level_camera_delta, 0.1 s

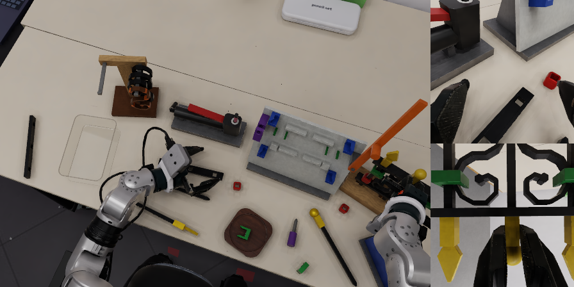R 371 738 204, 50 54 67, -81 1 59, 13. L -19 873 279, 86 34 38, 45 -14 -89, 82. Camera 922, 0 93 36, 100 0 0

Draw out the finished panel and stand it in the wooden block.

R502494502502500499487 L500500500500500500500
